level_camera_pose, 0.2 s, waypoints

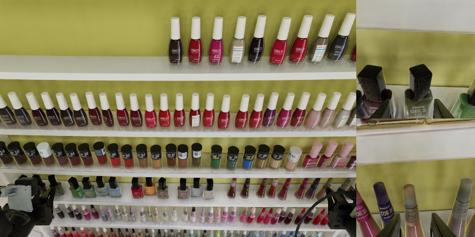R 417 569 376, 1 13 99, 100 2 -2, 28. L -379 578 394, 2 21 98, 100 0 -1, 38. Camera 503, -1 63 78, 100 1 0
R604642344501513599600502498028 L405645348502521598600500499038

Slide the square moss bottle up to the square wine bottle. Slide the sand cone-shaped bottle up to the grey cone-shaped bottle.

R604643343502514599600502498029 L407646349501522598600499499039
